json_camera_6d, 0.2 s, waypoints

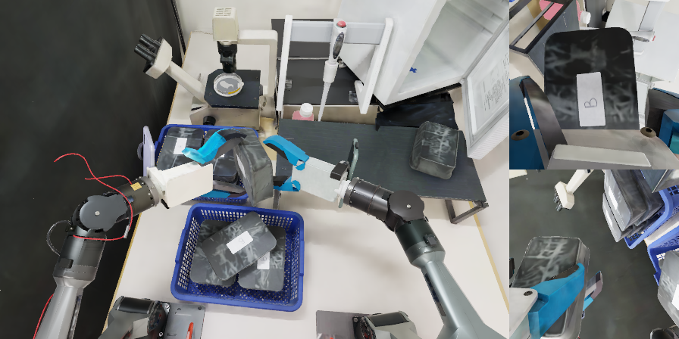R 25 -17 685, -81 -34 48, 0 82 57, 86. L -44 -13 665, 70 -38 60, 5 -82 -58, 126. Camera 915, 0 -53 -85
{"right": {"position": [0.025, -0.017, 0.685], "rotation": [0.586, -0.466, 0.664, 0.000, 0.819, 0.574], "gripper": 0.086}, "left": {"position": [-0.044, -0.013, 0.665], "rotation": [-0.711, -0.432, 0.555, 0.047, -0.816, -0.576], "gripper": 0.126}}

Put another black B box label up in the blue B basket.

{"right": {"position": [0.027, -0.025, 0.678], "rotation": [0.591, -0.456, 0.665, -0.027, 0.813, 0.581], "gripper": 0.076}, "left": {"position": [-0.043, -0.016, 0.664], "rotation": [-0.707, -0.423, 0.567, 0.030, -0.819, -0.573], "gripper": 0.127}}
